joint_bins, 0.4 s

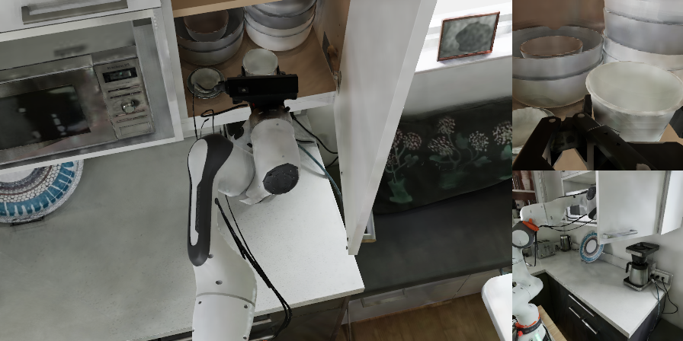R joints -62 -4 42 -89 45 158 137, 695 -219 638, 97 -8 -22, -9 -100 -2, 71. Camera -223 -19 1735, 51 -11 -85, -20 -98 0

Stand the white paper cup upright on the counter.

136 89 99 97 168 107 104 208
